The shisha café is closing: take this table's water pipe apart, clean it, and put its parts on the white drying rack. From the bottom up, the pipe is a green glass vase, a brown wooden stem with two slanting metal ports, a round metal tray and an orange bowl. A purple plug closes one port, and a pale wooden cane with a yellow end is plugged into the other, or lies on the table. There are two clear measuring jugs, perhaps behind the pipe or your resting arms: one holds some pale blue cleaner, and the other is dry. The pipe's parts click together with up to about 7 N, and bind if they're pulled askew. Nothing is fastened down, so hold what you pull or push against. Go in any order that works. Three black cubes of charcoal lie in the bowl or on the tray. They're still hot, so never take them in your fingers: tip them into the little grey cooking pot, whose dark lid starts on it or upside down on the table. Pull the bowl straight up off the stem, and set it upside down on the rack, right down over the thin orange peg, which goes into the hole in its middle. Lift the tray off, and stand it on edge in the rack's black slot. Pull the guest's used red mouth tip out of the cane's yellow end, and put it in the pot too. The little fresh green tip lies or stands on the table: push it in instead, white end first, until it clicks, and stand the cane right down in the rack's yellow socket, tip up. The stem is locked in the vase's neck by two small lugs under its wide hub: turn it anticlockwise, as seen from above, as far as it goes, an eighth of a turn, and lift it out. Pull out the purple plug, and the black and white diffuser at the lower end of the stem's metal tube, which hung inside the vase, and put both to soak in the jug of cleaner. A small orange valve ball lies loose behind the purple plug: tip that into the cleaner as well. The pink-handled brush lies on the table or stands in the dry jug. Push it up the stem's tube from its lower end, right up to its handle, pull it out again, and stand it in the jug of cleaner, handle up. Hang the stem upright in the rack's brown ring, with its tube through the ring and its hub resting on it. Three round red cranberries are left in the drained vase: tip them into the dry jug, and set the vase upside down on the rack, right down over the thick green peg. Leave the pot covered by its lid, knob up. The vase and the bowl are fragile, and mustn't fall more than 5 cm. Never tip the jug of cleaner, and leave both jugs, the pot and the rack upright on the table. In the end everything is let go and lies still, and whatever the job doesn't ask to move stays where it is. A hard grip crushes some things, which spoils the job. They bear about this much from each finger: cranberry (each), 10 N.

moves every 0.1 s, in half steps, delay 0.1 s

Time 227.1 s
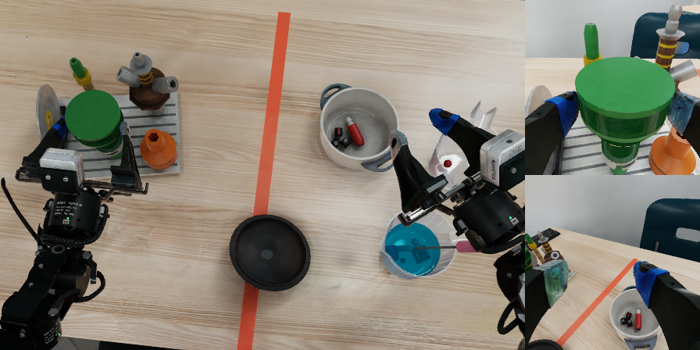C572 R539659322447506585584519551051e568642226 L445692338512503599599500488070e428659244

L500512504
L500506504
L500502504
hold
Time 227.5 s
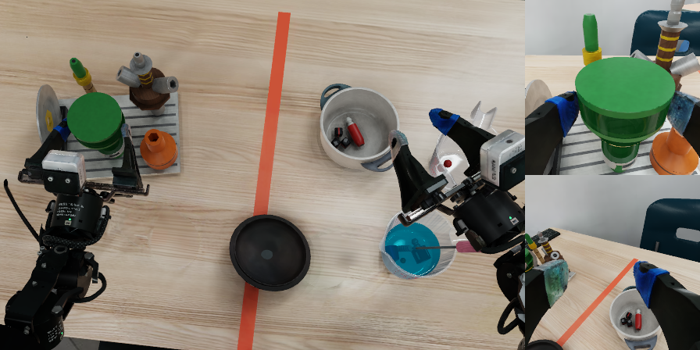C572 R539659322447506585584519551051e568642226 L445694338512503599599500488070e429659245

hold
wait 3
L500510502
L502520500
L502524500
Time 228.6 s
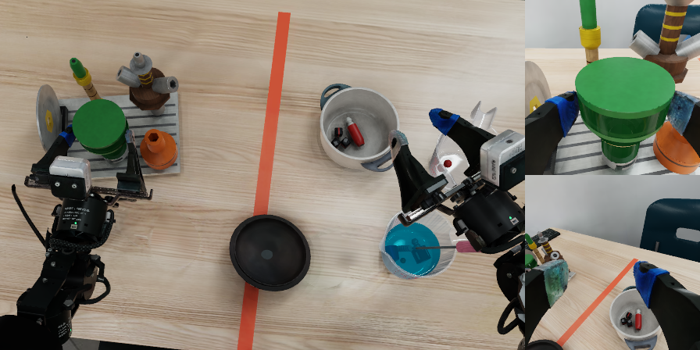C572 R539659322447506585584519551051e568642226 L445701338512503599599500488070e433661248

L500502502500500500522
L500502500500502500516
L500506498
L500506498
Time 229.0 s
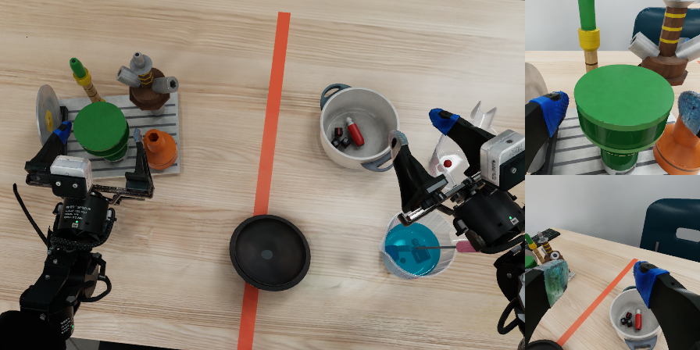C572 R539659322447506585584519551051e568642226 L445700339512501599599500488090e433661249

L500508496
L500506496
L493504473498498500500
L486502451
L490504431498502504500
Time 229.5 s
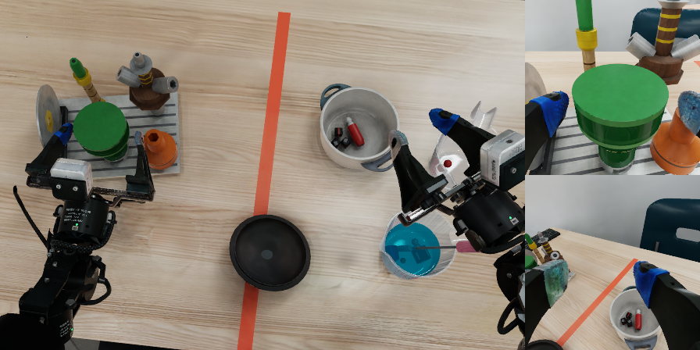C572 R539659322447506585584519551051e568642226 L446700335514502599599500486090e432660246

L493502424501504508500
L496502452501502506500
L508506467504510514493
L519502474509520525493
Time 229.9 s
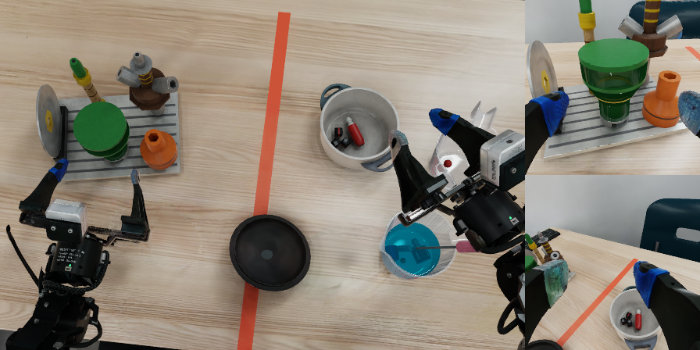C572 R539659322447506585584519551051e568642226 L446700325517501599598506483088e429659239

L523504471509524529488
L523504471509524529491
L523506469511524529488
L523506469511524529492
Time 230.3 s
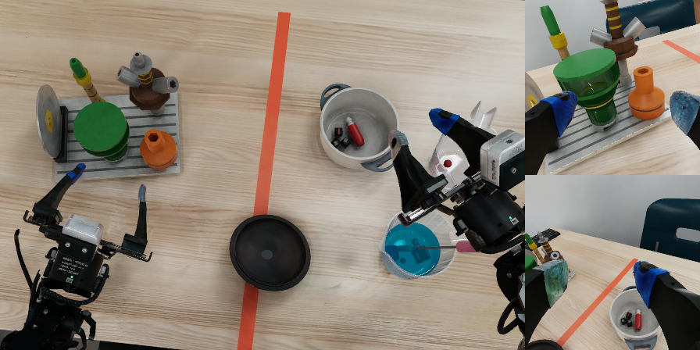C572 R539659322447506585584519551051e568642226 L451700320534498594590528468073e426658239

L525506471509522529488
L525500473511522529491
L527502471511524529487
L525504471511524529491
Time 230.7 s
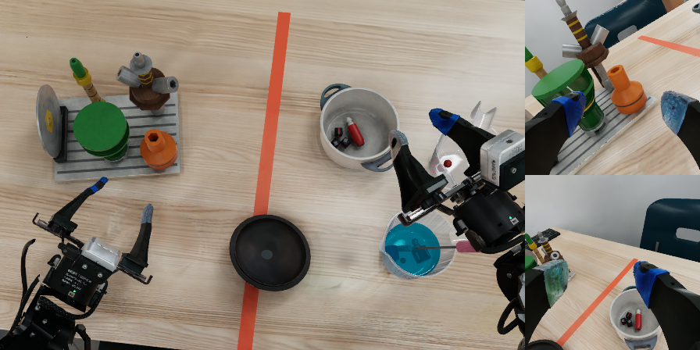C572 R539659322447506585584519551051e568642226 L457700314550500587576548457058e423656240

L525504471509524527488
L525504471509524527492
L525504473511524529488
L527506473511524529491
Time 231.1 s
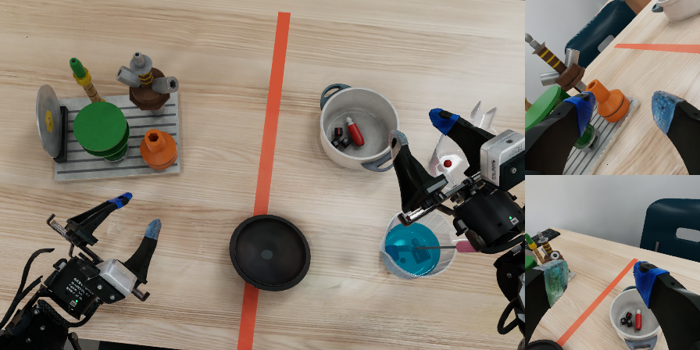C572 R539659322447506585584519551051e568642226 L463701309564505577556566449043e420654240

L527504475511524527487
L528502477513524527491
L526504477513524527495e490492497
L528504479513522527500e492492497
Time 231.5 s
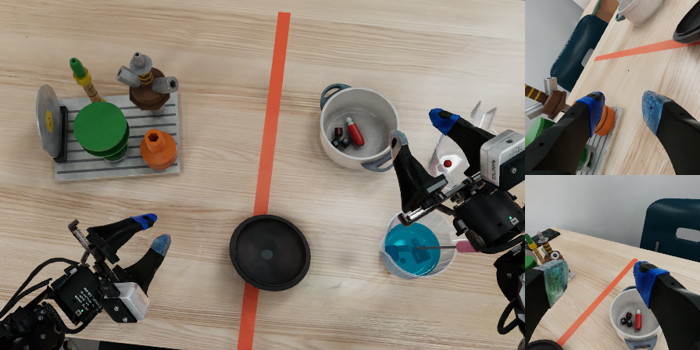C572 R539659322447506585584519551051e568642226 L470703302576514564530579447031e416652241

L524504483511520527500
L528506477509522527500
L529506476511524527500
L529508476511524527500
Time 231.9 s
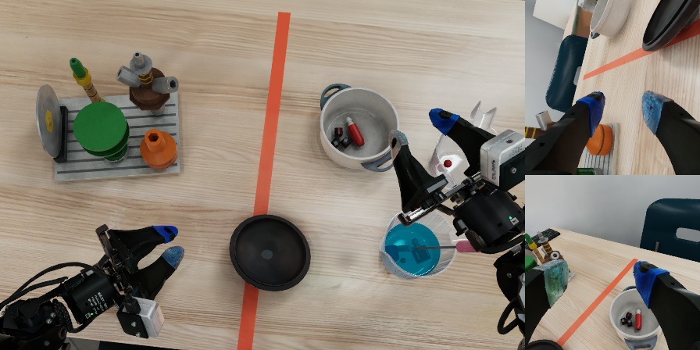C572 R539659322447506585584519551051e568642226 L475705298581525553506587451031e414650242

L528508481511524527500
L530506480511524527500
L528504483511522525500
L524502485510518521500
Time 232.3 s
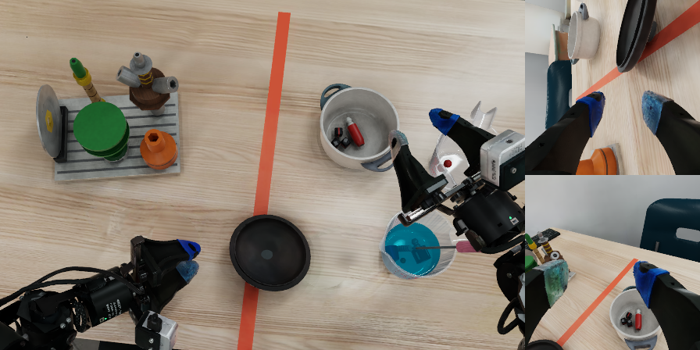C572 R539659322447506585584519551051e568642226 L481707293583538542480589458031e413649244

L519502490508514517500e502502500
L515502492506512513500
L514500496505508509500
L513502494505508507500
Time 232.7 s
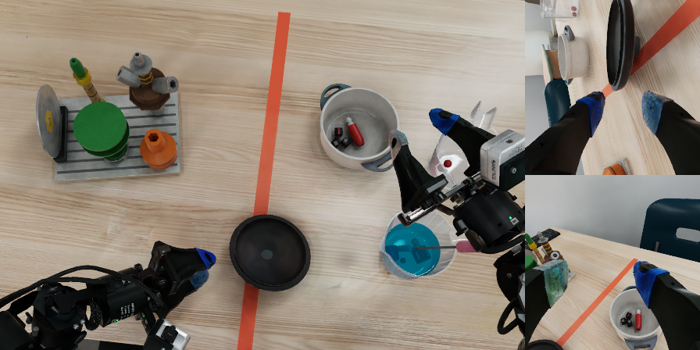C572 R539659322447506585584519551051e568642226 L484708291581546536466587465031e413648244

L515502494505508507500
L515502494505508509500
L512498497505506506500
L506496499
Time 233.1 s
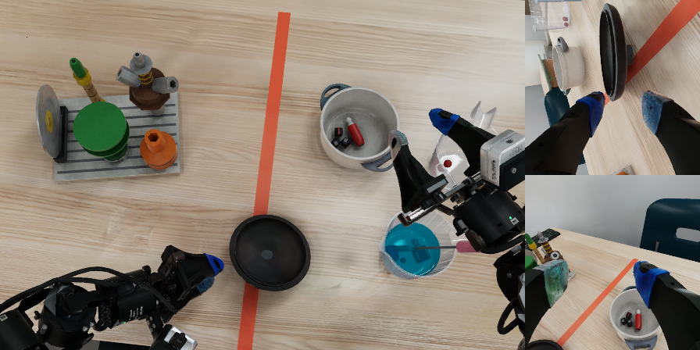C572 R539659322447506585584519551051e568642226 L486709289581549532460586469031e413649245

hold
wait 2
R475510491495498509500 L518512512
R452520483490498515500 L535524520500498502500
R431524480488496521500 L534522518
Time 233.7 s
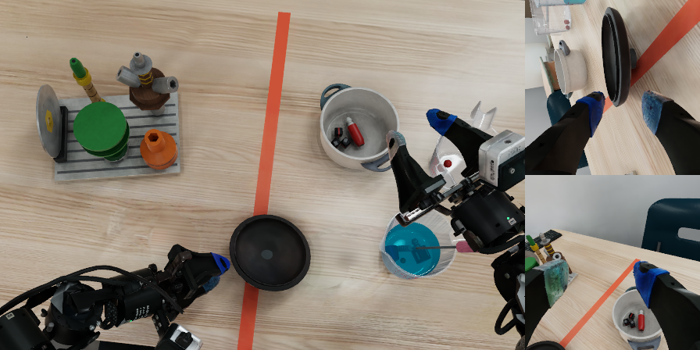C572 R536660321446505584582525551051e567644226 L490711291581549533459586470031e415651246

R427524480491496523500 L524516513
R432518484493496523500 L515514510
R461510490495498513500e492506501 L509508507500500502470
R486502498e504496504 L502504502500500500470
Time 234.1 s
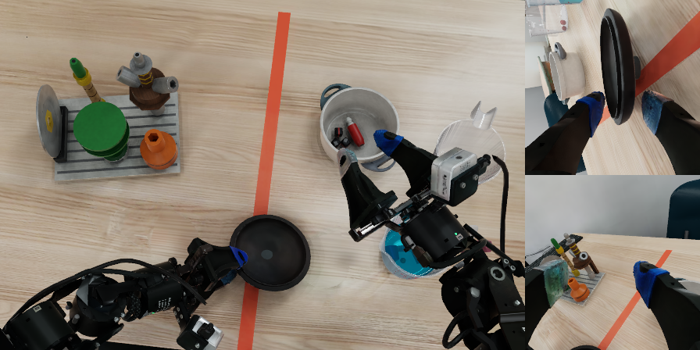C572 R524665318444503583577539551051e563647225 L494713293580550533459586470017e420654247

L500502500500500500484
L500502500500500500487
L500500500500500500487
L500502500500500500487
L500476502498500496490
L500452502493498495490
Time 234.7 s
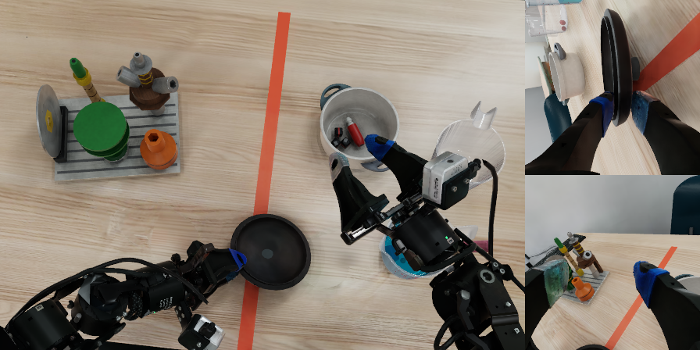C572 R523665317444503583577539551051e563647225 L494712293580550533459586469014e419654248

L508446513488496481490
L514458520480496470490
L513470525478494468490
L514468531478492468490
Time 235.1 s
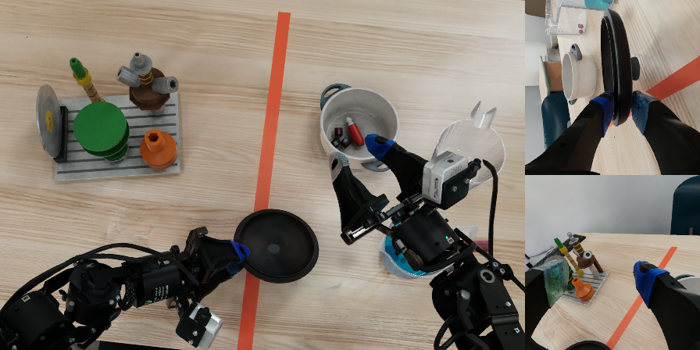C572 R523665317444503583577539551051e564647225 L496704295587540529474586457014e419653248

L513468527478494468490
Re511492505 L511468527478494468490
Re511490505 L511470529478494468490
L513470527476494469490
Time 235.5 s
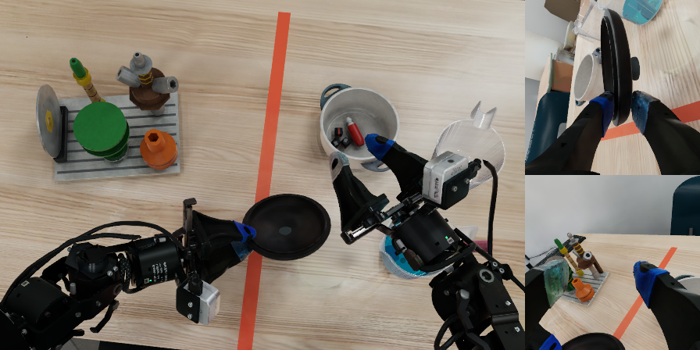C572 R523665317444503583577539551051e564646225 L499698299593524527496581442014e422655251

L513470527476494469490
L513468527476494469490
L511470527476494469490
L511468527478494468490
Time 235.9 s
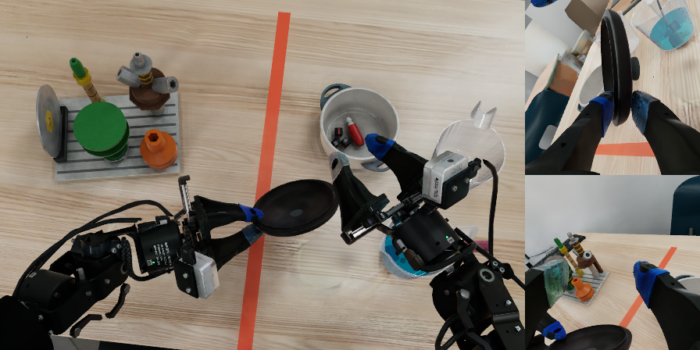C572 R523665317444503583577539551051e565646226 L502692304596507527515568428014e427658253

L511470527478494468490
L513468527476494469490
L513468527476494469490
L511466527476494467490
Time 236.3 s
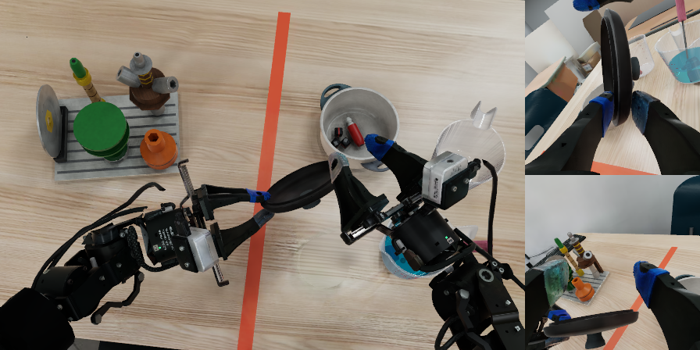C572 R523665317444503583577539551051e565646226 L504686308595491530531550419014e432660255

L511468527476494467490
Re509492505 L511470527476492469490
Re511492505 L511468525476492469490
L511466525478494466490
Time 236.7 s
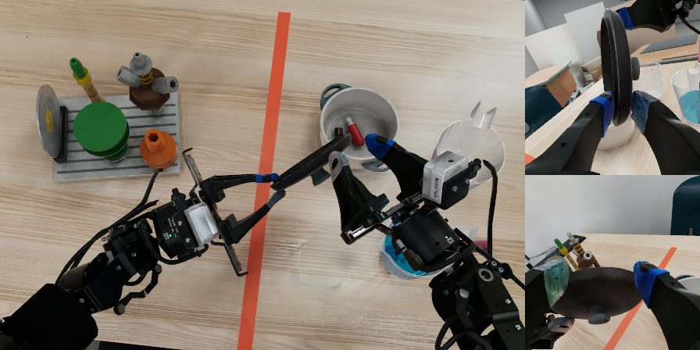C572 R523665317444503583577539551051e566645226 L507681313590477537543526413014e438661256

L511466525478494466490
L511468527476494469490
L504480516486496480490
L504484516488496483490
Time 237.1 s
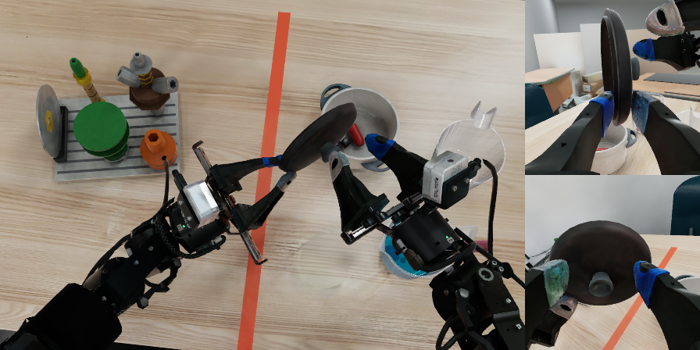C572 R523665317444503583577539551051e566645226 L509676316583466544548505412014e443662256

L504482518486496482490
L506480515486496480490
L501486512492496487490
L501490510493496489490
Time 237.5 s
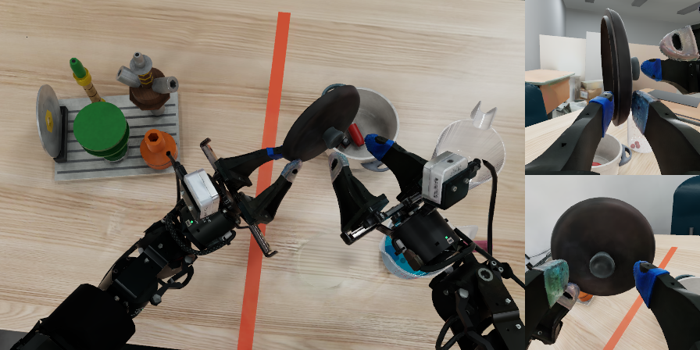C572 R523665317444503583577539551051e566645226 L510673319578460548549492413014e446663256

L501488512488496487490
L503486512486496483490e503498506
L503486512488496483490e501498508
L508492501495502491490
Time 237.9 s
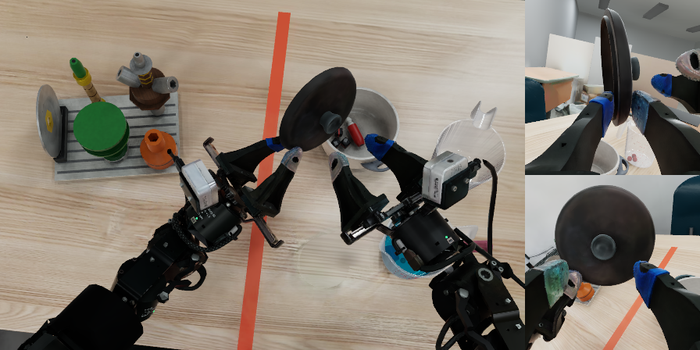C572 R523665317444503583577539551051e566645227 L511671321573457554550479416014e447663256

L500494504
Re506494503
Re506494503
L498496502
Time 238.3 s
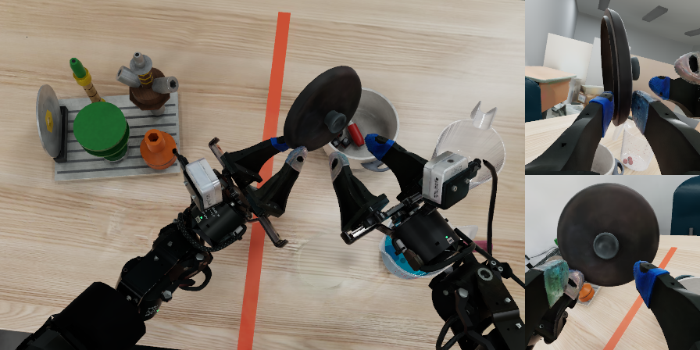C572 R523665317444503583577539551051e567644227 L511671321572457554550478416014e448662257

L498496502
hold
hold
hold
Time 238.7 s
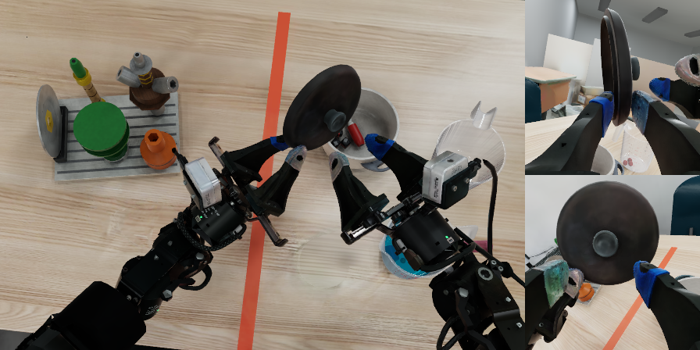C572 R523665317444503583577539551051e566645228 L511671321572456554550478416014e448662257

R492500519500502500500
R483500540504506500500
R479500543504504500500
R477504531
R490502517500500498460
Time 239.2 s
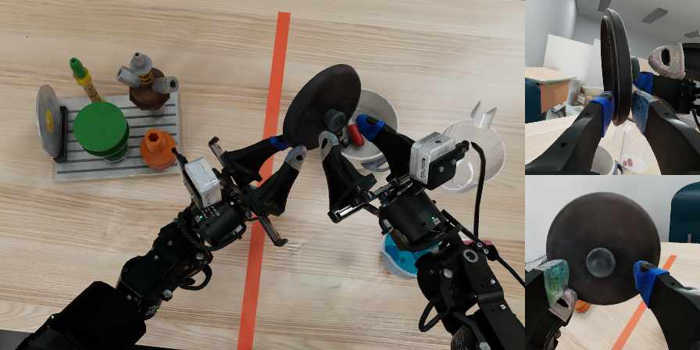C572 R520664325446501584578539550051e564648231 L511671321572456554550478416014e448662257

R495502507500500500460 Le491498505
R498506500498500500473 Le491498505
R500504502498502498487
R500504502500502498487
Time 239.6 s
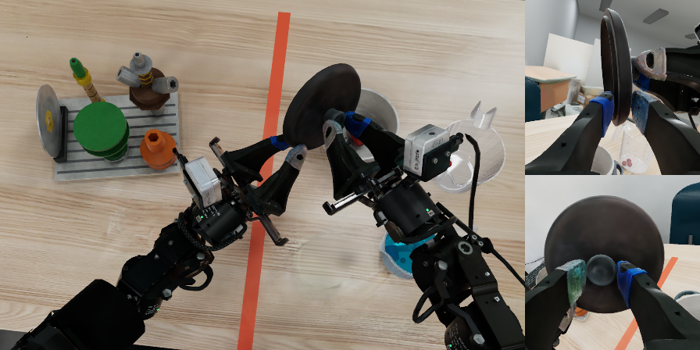C572 R519664325446501584578539550023e563649233 L511671322571456555550476417014e447662258

R502506500500502498487
R502504500 L502500498500500502521
L500500500500500502521
L500500500498500500516
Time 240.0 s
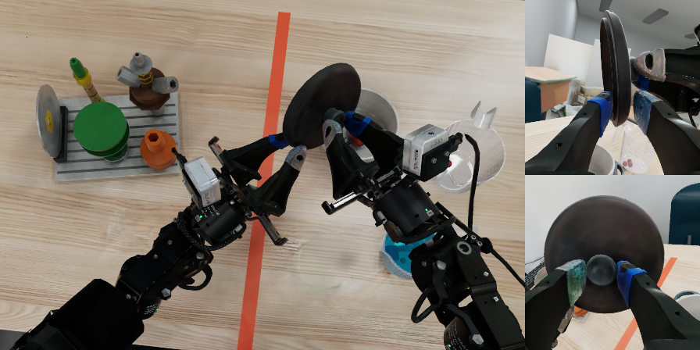C572 R520665326447502585579538549023e563649233 L511670322571456554549477416032e447662258

R496498498 L500504500
R498496500
hold
hold
L489510489
